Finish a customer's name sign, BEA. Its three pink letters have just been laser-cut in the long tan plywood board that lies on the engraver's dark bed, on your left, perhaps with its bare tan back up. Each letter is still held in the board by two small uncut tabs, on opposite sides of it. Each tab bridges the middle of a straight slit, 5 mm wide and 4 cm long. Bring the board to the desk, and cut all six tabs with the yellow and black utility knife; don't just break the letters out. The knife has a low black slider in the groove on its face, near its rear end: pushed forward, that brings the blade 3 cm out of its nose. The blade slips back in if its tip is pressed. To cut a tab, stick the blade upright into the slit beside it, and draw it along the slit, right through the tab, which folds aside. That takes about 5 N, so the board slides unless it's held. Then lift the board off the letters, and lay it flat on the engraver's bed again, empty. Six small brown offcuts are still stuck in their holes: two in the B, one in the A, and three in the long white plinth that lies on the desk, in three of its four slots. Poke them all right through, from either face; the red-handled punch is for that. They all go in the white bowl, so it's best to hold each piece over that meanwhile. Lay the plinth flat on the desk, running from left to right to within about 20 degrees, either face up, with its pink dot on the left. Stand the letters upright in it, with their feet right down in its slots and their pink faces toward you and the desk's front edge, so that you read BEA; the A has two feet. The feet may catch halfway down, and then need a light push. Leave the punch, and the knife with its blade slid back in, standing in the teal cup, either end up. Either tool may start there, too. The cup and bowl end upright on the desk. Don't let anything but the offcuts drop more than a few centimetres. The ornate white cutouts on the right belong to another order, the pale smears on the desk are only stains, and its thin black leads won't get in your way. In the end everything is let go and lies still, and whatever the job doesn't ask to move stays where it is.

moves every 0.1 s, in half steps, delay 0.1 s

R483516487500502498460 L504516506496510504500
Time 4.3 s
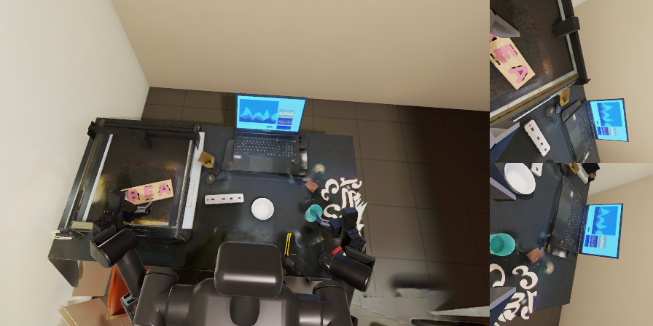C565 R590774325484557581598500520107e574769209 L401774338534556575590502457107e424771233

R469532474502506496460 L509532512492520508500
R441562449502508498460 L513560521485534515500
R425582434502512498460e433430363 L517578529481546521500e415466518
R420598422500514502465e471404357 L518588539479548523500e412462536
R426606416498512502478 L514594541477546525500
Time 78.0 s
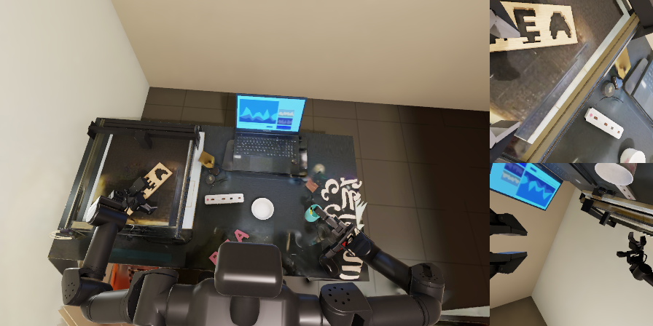C565 R579775323430471565496410456024e632719242 L402812345545584530558499418106e384743247

R509508474481530559500e491536484 L556488503502512496500
R509508476481530557500e491536480 L556490505502512496500
R513514473481532559500 L556492505502512496500
R513520473481532559500 L558492505502514496500
R515522473481532559500 L558496505502514498500
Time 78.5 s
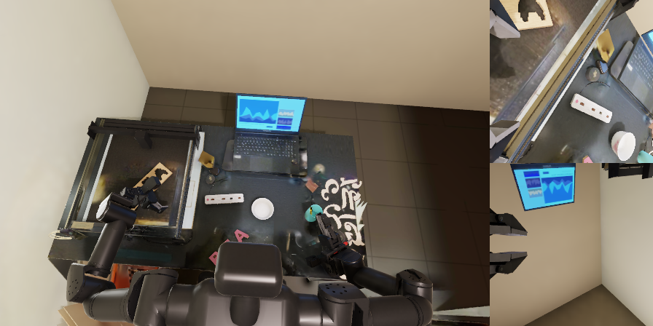C565 R583777318469457585531411466024e630726239 L415809346550582527550498413106e386744249

R519522475483534559500 L558496507502514496500
R521528475483534559500e479548439 L560500507500514496500
R526536469481536559500 L558502507502514496500
R532544464481538557500 L560506507502514496500
R532542466483538557500 L560508507502516496500
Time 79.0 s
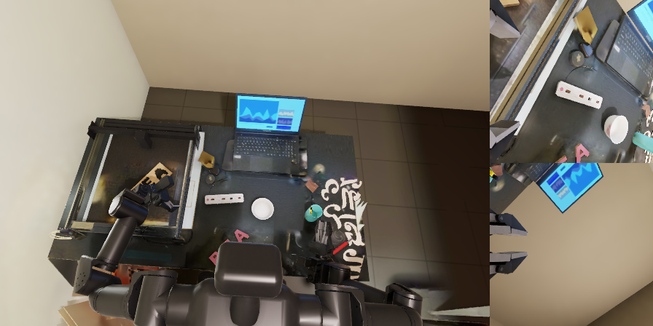C565 R590785312524472593566435463024e625737229 L432810348556580521537498407106e389748254

R534548466481538559500 L561512509502516496500
R534550466481536559500 L557516509502514496500e531526522
R536554466483538557500 L557522509502516494500e533528522
R538558468483538557500e473520449 L559526509502516494500
R540564468483538557500e473516447 L555530509502514496500
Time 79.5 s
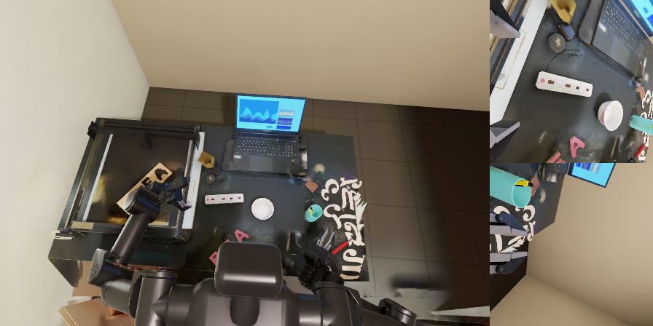C565 R598798304558507581578464448024e620742219 L445814349561578514525498403106e396753259

R546566462483540555500 L555532509502516496500
R546572464483540555500 L550536507502516496500
R548578466483540555500e486500467 L549538510502514496500
R548578468485536551500e486500465 L544544508500514496500
R548578464486536549500 L542548508500514496500
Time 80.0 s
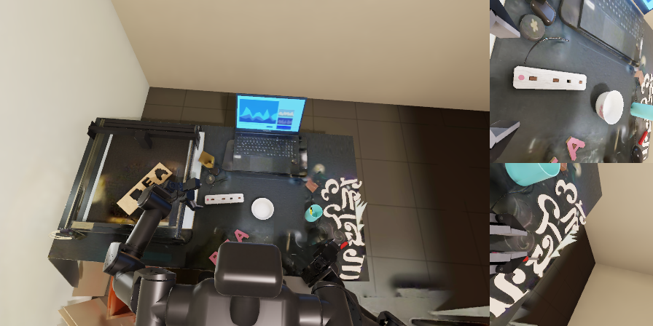C565 R609819295566554553566492425024e616744210 L458823351565576507511500401106e404757266

R535556478491524528500 L526542507500508498500
R522538493497512510500 L512534505500504498500
R510520497498504504500 L502518502
R508504502 L500506500
R506498502
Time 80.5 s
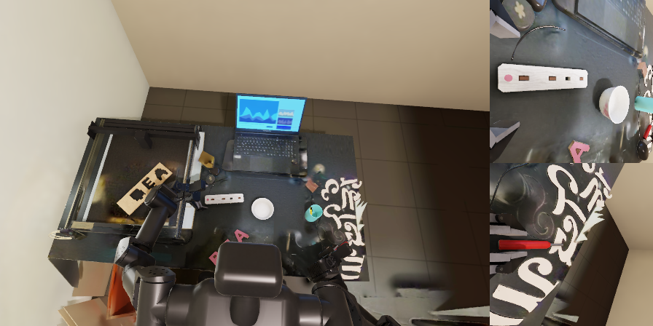C565 R614830291560570540555500417024e614745208 L463831352567574503505500400106e411759272

R506500502
R506498502
R506498502
R506498502
R504500500
R504500500
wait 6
R504510502500500500507
R508522504500500500507
R506532504500500502505
R502536502
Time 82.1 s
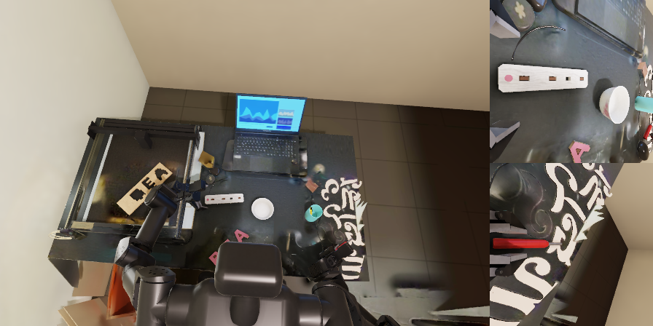C565 R616833291560569540555500417030e614746208 L463831352567574503505500400106e411759272

R500526500
R498518500
R496510500
R496504500
R496502500
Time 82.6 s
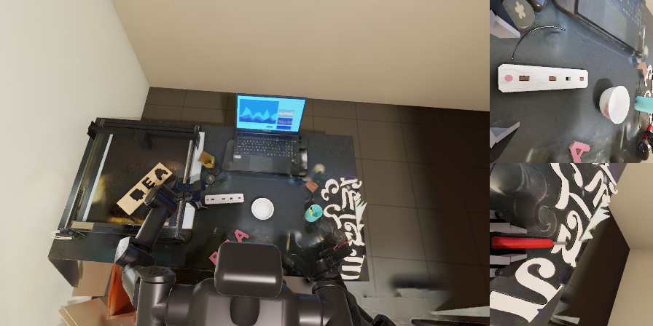C565 R617838292560569540555500417031e611749209 L463831352567574503505500400106e411759272

R496502500
R496502500
R496502500
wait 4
L504510502501500512460
L508520504499498526460
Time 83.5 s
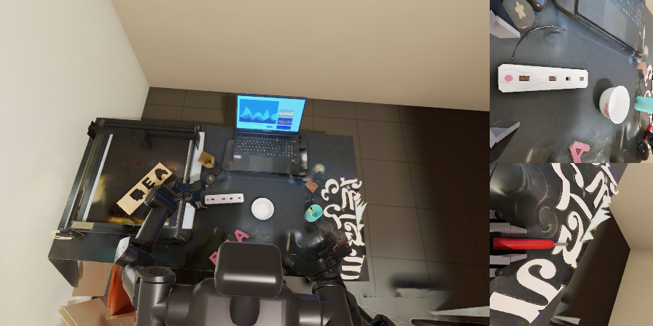C565 R616838292560570540555500417031e611749209 L463832352565576503505500400102e411759272

L516524503499500524465
L516528503499502520485
L508524502499500512500
L504514502
L498508500
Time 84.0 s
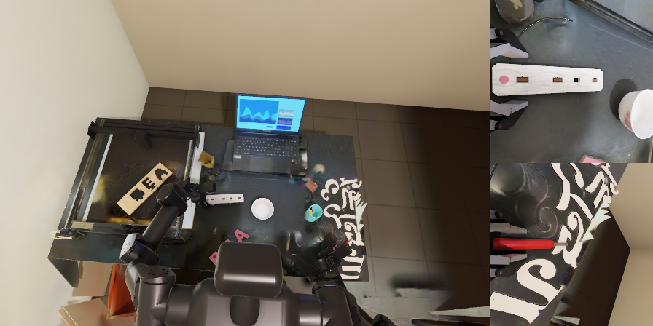C565 R616838292560570540555500417031e611749209 L465839353552586503506500400064e414760274

hold
hold
hold
R500500500500500500469 L500500500500500500460
R500502500500500500469 L500500500500500500460
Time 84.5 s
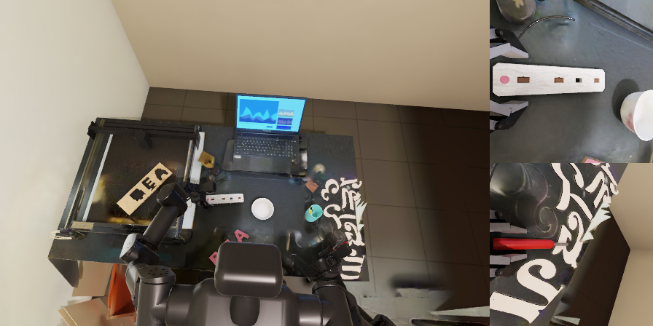C565 R616838292560570540555500417019e611749209 L465839353551586503506500400051e414760274

R500502500500500500482 L500500500500500500460
R500502498500500500485 L500500500500500500460
R500500498500500500485 L500488500500500500460
R500500498500500500485 L502476500500500500460
R500488498 L521458513
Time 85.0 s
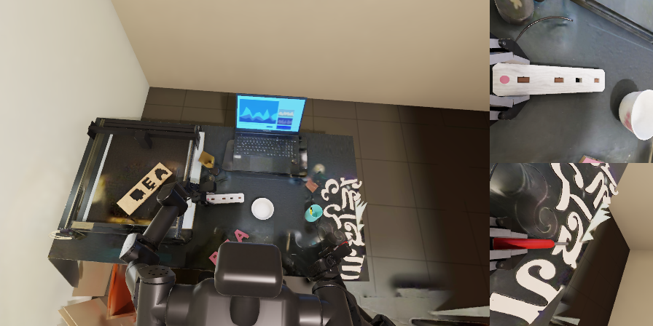C565 R616838292560569540556500417016e612748209 L466837353551586503506500400046e415760275

R500478498 L541446524498502500490
R488448503500506508490 L574436536500506498490
R476424505501512518490 L594438543500508498490
R451402516504518534490 L604442535500508500490
R431392519502524546490 L601448527500506500490
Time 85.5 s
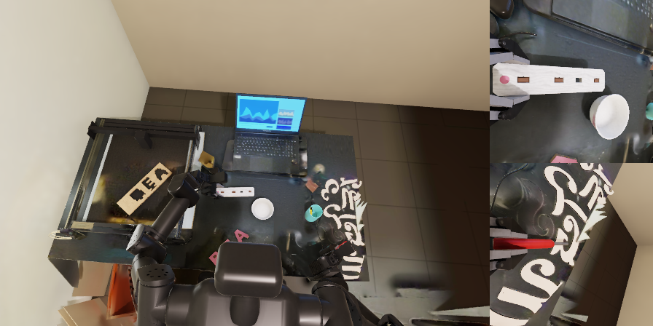C565 R610825292552578534547506412016e616744209 L483824360551586499502498400046e422759282

R419388530505528552490e506488492 L599458509500508498490
R414392536507528552490e488514493 L594466497502508498490
R408404543505530556490 L581480482500506500490
R402410551505532558490 L577486472500506500490
R399418563507534556490 L562496465500506500490
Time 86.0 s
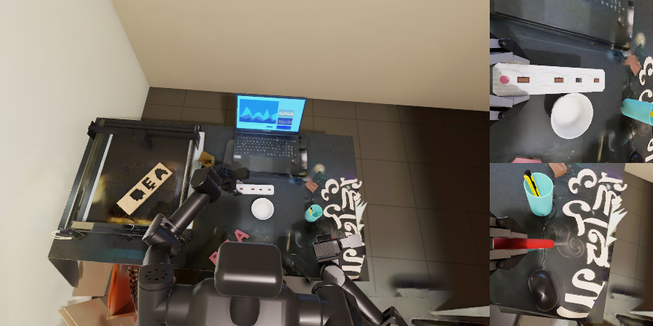C565 R589803297520595524517520404016e616744211 L503818359551586497497498400046e433758288

R393428567507534558490 L554500459502506498490
R391442572507528554490 L542508456
R388452576507528554490 L538512456500504500490
R384468576505528556490 L530512458
R388480578503528554490 L528510459500504498490
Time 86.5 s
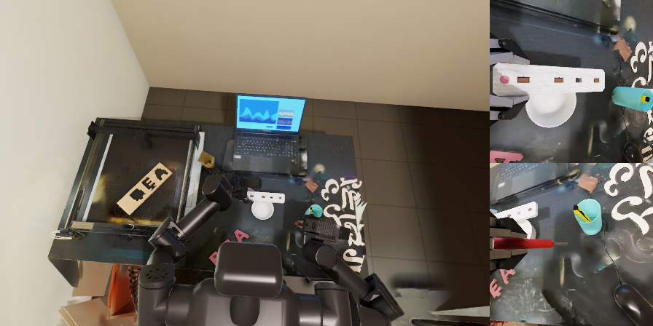C565 R561789314477594527475521406016e610755233 L515818350551586496493500400046e437761285

R392494576501528552490e411556553 L522512461e492504492
R394500575502526548490e408546541 L518514463e492502494
R403506571502522542490 L510512469500502502490
R407514567500522542490 L512512467
R428524548500518530490 L509518474
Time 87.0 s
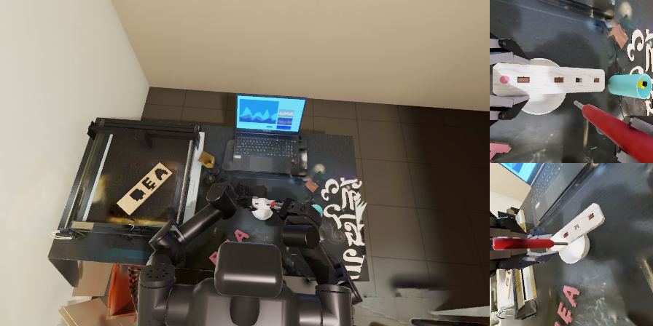C565 R534789333447576538448506415016e586769242 L520821341551586496491500400046e436763282

R445534529497510520490e450512497 L507522482498502500490
R467532512497504510490e486504499 L503520490
R486524505 L502518494
R492512500 L502512496
R496506496 L502504496e492496506
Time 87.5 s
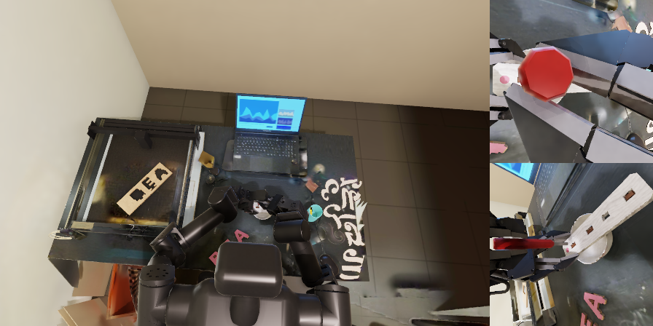C565 R523796339440569541442498418016e574773242 L521825339551586495491500400046e437764280

Le492494506
L494500502
hold
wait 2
R502508498
R506518496
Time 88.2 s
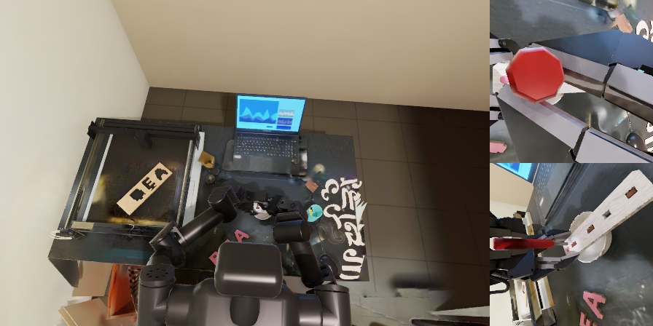C565 R523797338440569540443498418016e574773242 L521826338551586495490500400046e436764281

R508520496
R506514498
R502510502e520496503
R502512502e524494503
R506514502
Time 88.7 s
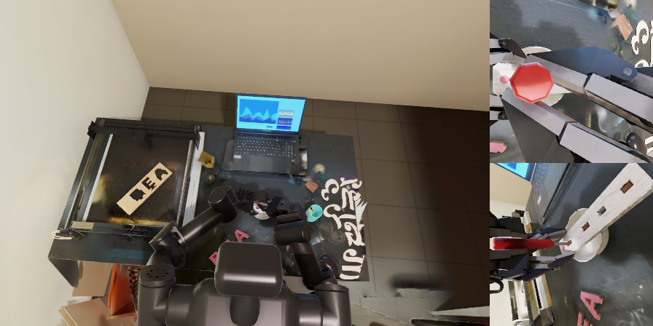C565 R523800338440569541442498418016e575773240 L521826338551586495490499400046e436763281

R504516500
R504522498
R504524500
R504512500e514496501
R504500500e516496505
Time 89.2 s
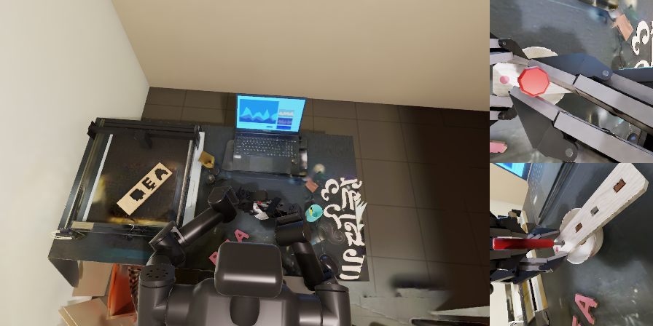C565 R523804338440569540442498418016e576773240 L521826338551586495491499400046e436763281

R506482502
R502470502
R502472502
R502480502
R520484499
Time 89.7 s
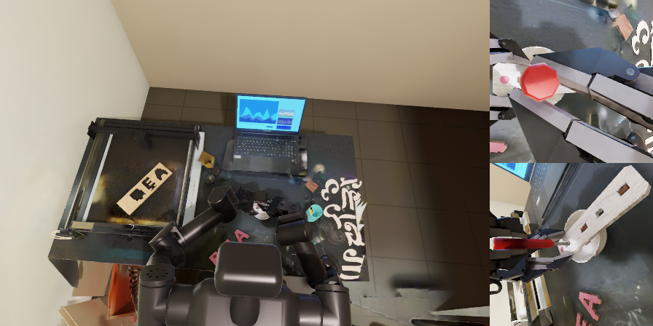C565 R523799338440569540442497419016e579772241 L521826338551586495490499400046e436763281

R540482498
R566492497
R578500494
R558508495
R532510498
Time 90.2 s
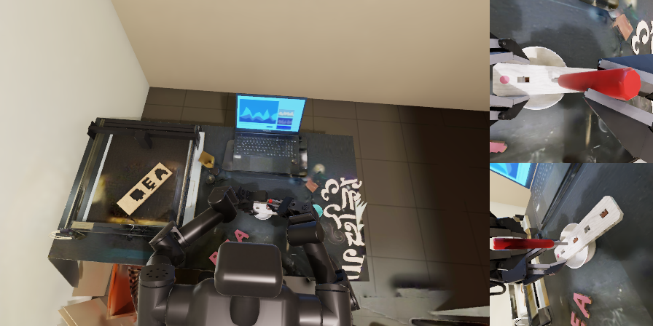C565 R535797337440569540443498418016e584770239 L521826338551586495490499400046e436763281

R512508499
R508506500e492504494
R504502500e490504497
hold
hold
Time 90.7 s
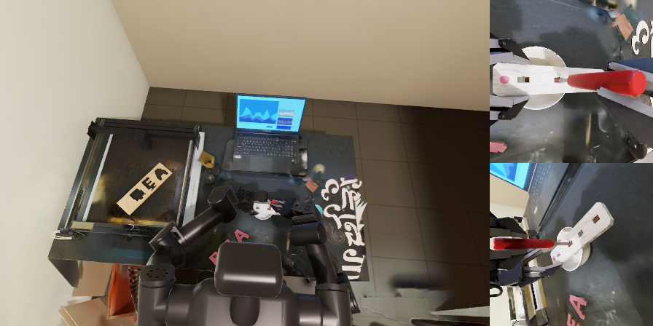C565 R537799337440569540442498418016e584770237 L521826338551586495490499400046e436763281

hold
hold
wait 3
R498500498502502500490
R494502498504502498490
R492502498
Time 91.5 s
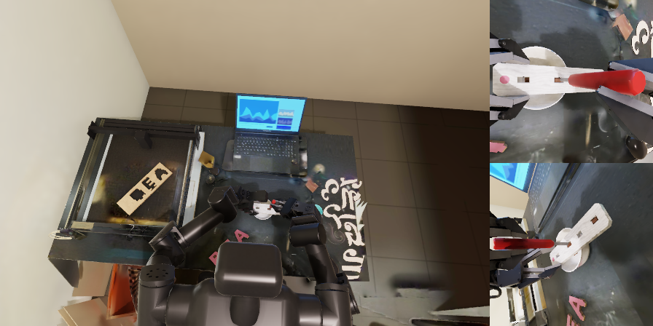C565 R538799337441569542441499419016e584771236 L521826338551586495490499400046e436763281

R494504498
R496508498
R498512498
R498514500 Le491492510
R500516500 Le489490513
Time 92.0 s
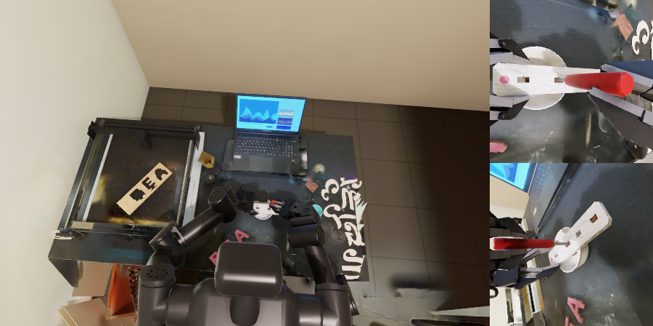C565 R537801336441569542442500419016e583771235 L521826338551586495491499400046e436763281

R500520500 L498496502
R502526498
R506522496 L502498498
R500500498
R500482500
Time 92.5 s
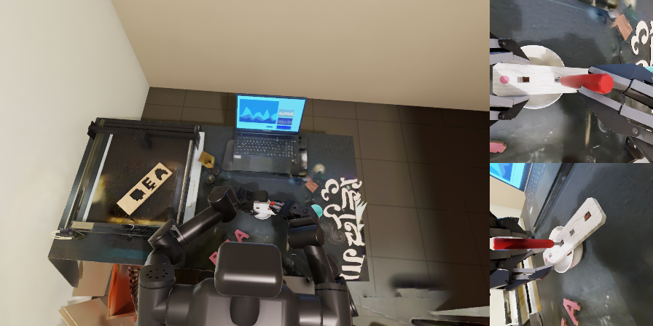C565 R537804336441569542441500419016e583771234 L521826338551586495491499400046e435762283

R500468500
R498470502
R498480502
R500480500 L490498503e484492509
R500476500 L480494503e476490509
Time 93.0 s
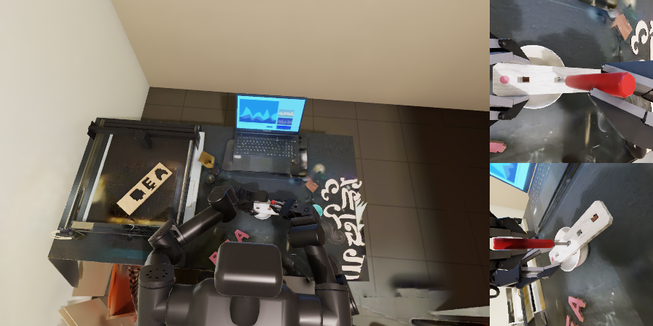C565 R537799336441569542441499419016e583771236 L521825338551586494490499400046e434762283

R500478504500498500490 L452492510
R502484506 L434494509
R504498508498498502490 L424500510498500502490
R502510504 L424506508
R504514504 L446506507
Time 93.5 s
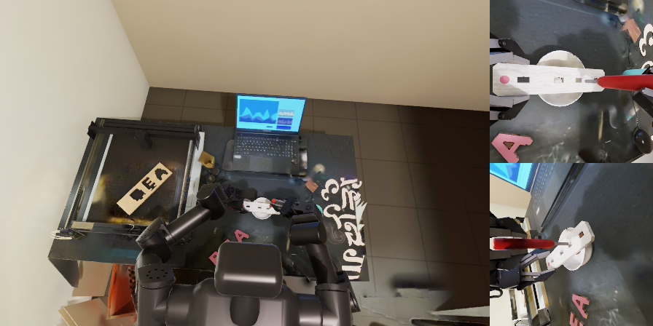C565 R537797337440569540442498418016e585770238 L508824340551586494490499401046e425760283

R500512502 L466508502
R500508500 L488506497
L494504498
hold
hold
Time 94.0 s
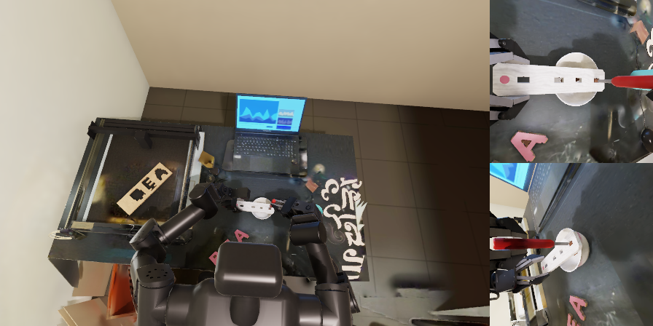C565 R538799337440569540442498418016e584770237 L502825341550586494490499401046e420759281

hold
R502504500502502502490
R502510500502502504490
R502516498
R502514498
R500514500
R500518500
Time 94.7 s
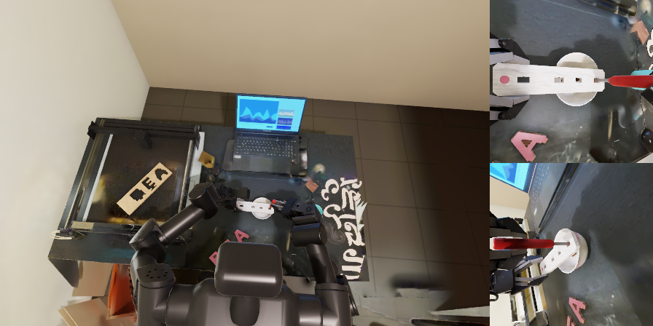C565 R538801337439568542442498419016e583771235 L501826341550586494490499401046e420759281

R500524498
R500524498
R500512500
R500500500
R500480500
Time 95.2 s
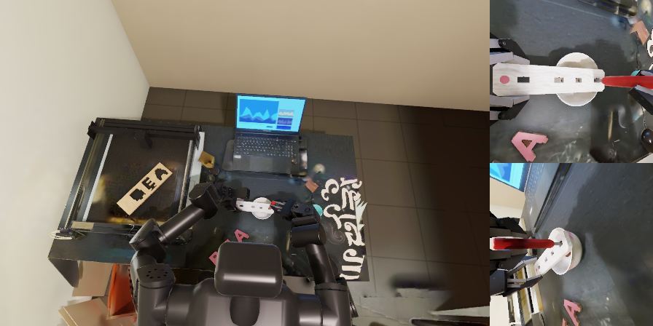C565 R538805337439568541442497419016e583771234 L501826341550586494490499400046e420759281

R500462500
R500464502
R500478502
R500478500
R500470500
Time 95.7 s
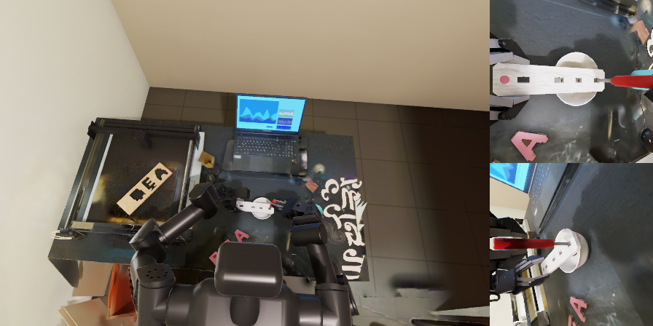C565 R538799337439568541441497419016e583771236 L501826341550586494490498401046e420759281

R500472500
R500480500
R500490500
R498494500
hold
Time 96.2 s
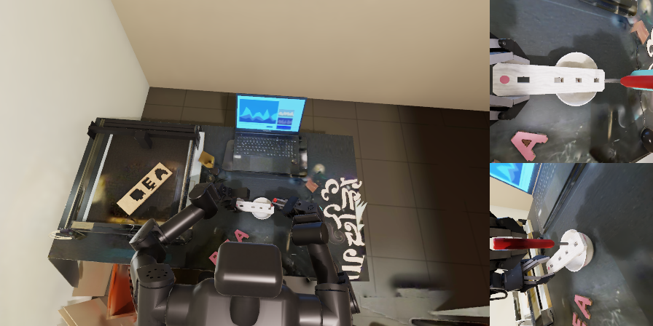C565 R538795337439568542441497419016e584770237 L502826341550586494490498401046e420759282

hold
hold
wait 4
R490484499500510502490 L491494524500498502490
R478470495500518506490 L483490551500494500490
R468472494501518510490 L469488594502486500490
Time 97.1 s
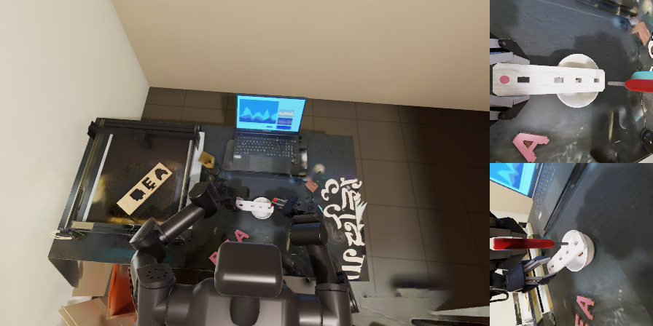C565 R537791337441567546436497423016e582771237 L500825345550586494492498400046e422758284

R472484495499518510490 L460488618502482498490
R478496497498516508490 L463516600502476498490
R480504499500514506490 L470548572500472498490
R484512499498512506490 L487564527498484496490
R484514499498510506490e483504487 L496562504500492498490
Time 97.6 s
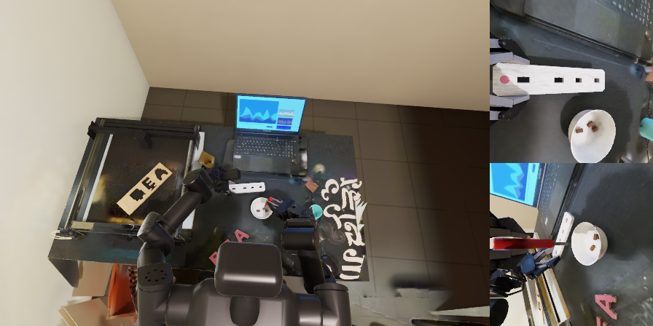C565 R532790337444564553427493432016e573773235 L491832365551586504509499400046e428755290

R490518503498510504490e489502489 L502540498
R494518502498508504490 L504522496
R496512500 L504506502
R500508498
R502504500
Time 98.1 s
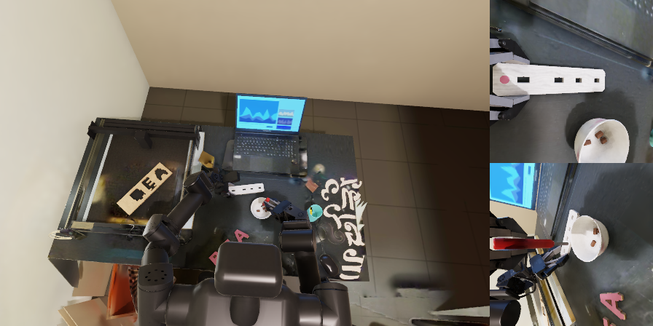C565 R530793337445562556423490437016e569774232 L491839365551586505512499401046e432756290

hold
hold
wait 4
L500500500500500498518
L500500500500500498518
L500486498498500500515
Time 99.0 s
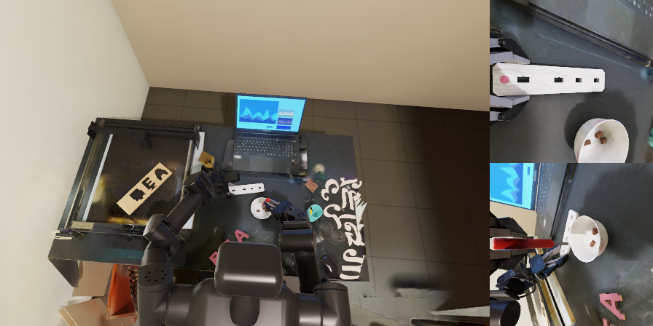C565 R530793337446562556423489437016e569774232 L491839365551586505511499401053e431756290

L500474498
L490466468500510496500
L479464439500520494500
L465476408498528494500
L464482390496534492500
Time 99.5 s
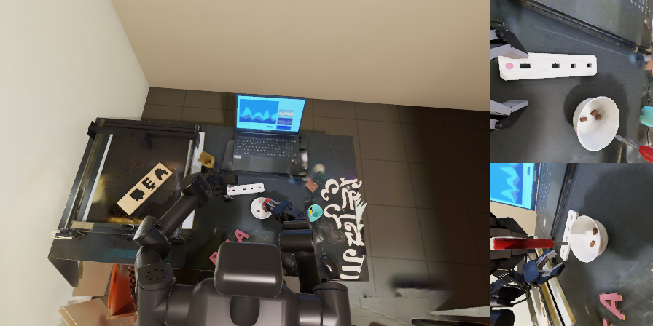C565 R530793337446562556423489437016e569774232 L490831357554584499501499400062e423757285

L462490378496536492500
L462492378496536492500
L464496376494536492500
L464496378496536492500
L466498378496536492500e455492446
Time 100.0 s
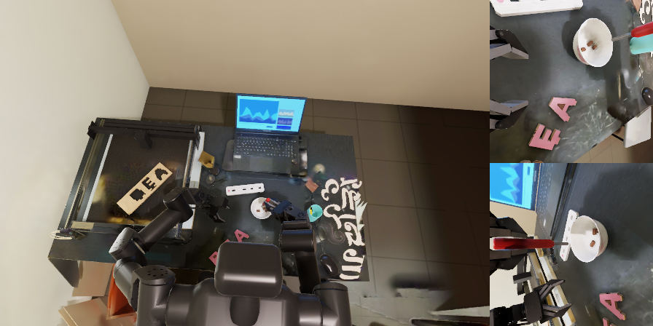C565 R530793337446562556423489437016e569774232 L482827324558578476464498407062e404754272

L466500376494536492500e461494448
L470504377496534490500
L468504377496534492500
L468510381496534494500
L472516389496532494500
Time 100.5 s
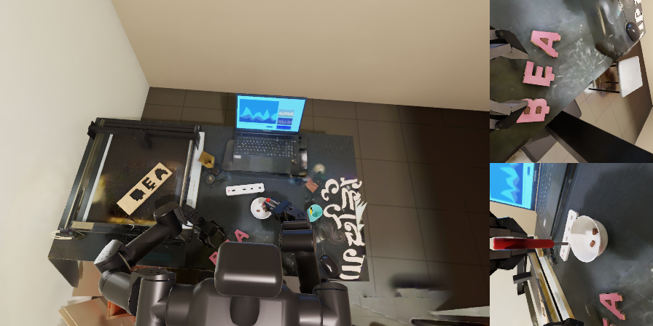C565 R530793337446562556423489437016e569774232 L476827296554573458438499421062e396752263

L480522427496520496500
L488526463498508498500
L495516486
L500506492e506508492
Le506508494
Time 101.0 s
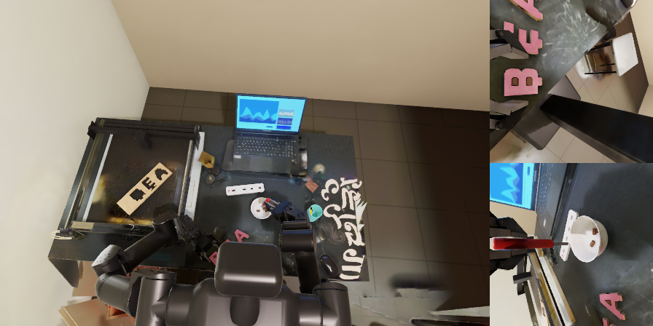C565 R530793337446562556423489437016e569774232 L472831284550571450429500430062e394751259

hold
hold
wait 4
L502510496
L503520490
L505528488
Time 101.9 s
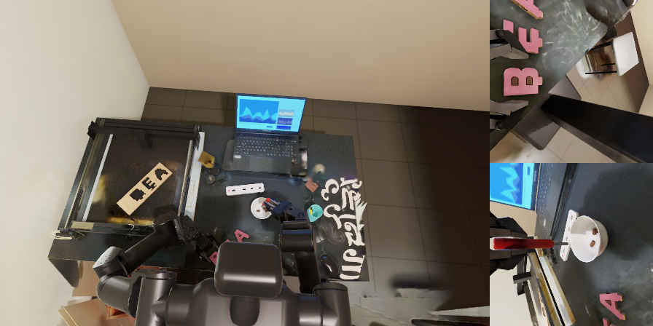C565 R530793337446562556423489437016e569774232 L472833283550571450429500429062e395753258

L503532490
L502526494
L502516498
L502508502
hold
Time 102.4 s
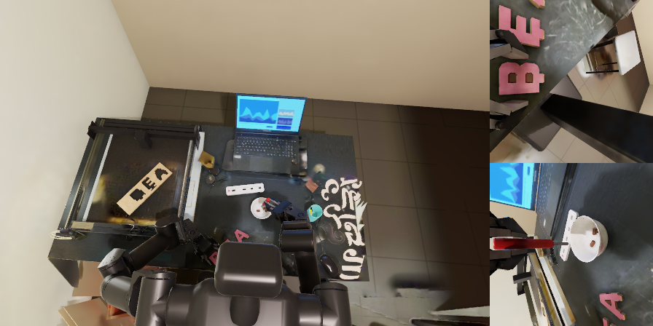C565 R530793337446562556423489437016e569774232 L473839281550571450429500429062e397755258

hold
hold
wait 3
L500498500498500500460
R500498500 L500498500498500500460
R500496500 L500500500500500500460
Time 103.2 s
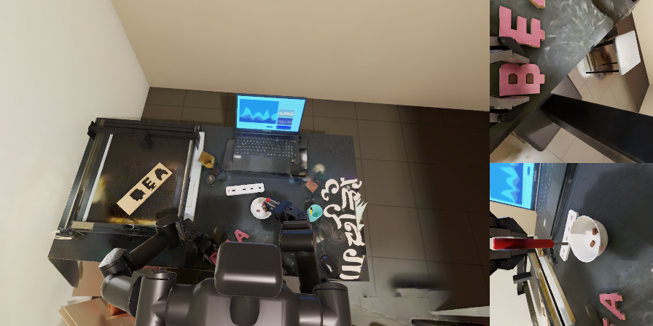C565 R530793337446562556423489437016e569774232 L473839281550570450429500429045e398755258

R498494500 L500500500500500500460
R498492502 L500488500500500500460
R496492502 L500476500500500500460
R496492500 L522452507502486502490
R496492500 L545434512502474502490
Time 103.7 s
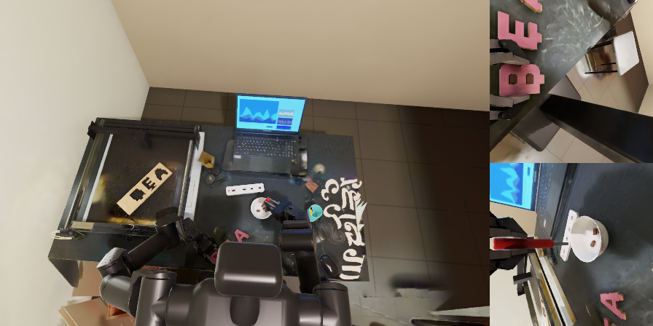C565 R530793337446563556423489438016e569774233 L475835282551571451431500428045e397754258

R496492500 L569428527504464500490
R496492500 L584436546506454500490
R496492500 L591448565506454500490
R498492500 L592462577504458500490
R498492502 L589474596506462498490e575558508
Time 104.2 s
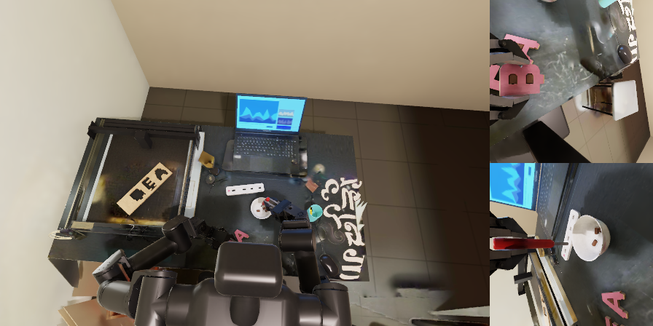C565 R529792337446562556423489437016e569774234 L493821295563574476462502407045e397755254

R498492502 L585480606508466498490e587556518
R496492500 L580492610504466498490
R496492500 L576496614504468498490
R498494500 L570504615504472500490
R498494500 L568506613504476500490
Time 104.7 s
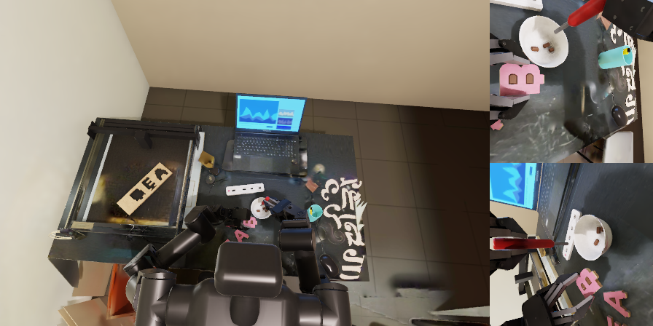C565 R529790338446562556423489437016e569774234 L515820326566575502495507400045e420767262

R498512500 L562510585502482500490
R498528500 L559510555502490500490
R500538496 L543510524
R502534498 L532508508
R502520498 L516506501
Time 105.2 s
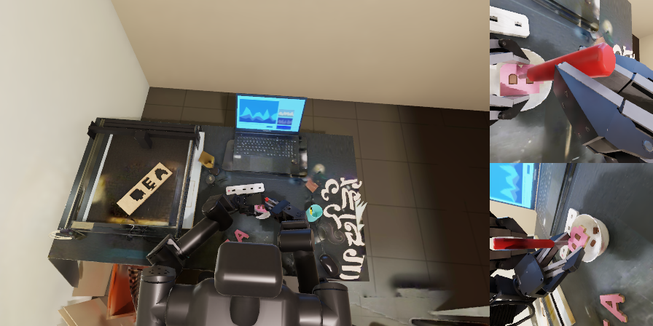C565 R529796338445562556423490437016e568774232 L527823338566575509504509400045e435769270

R502508498e510498497 L506500500
Re510498501
hold
hold
hold
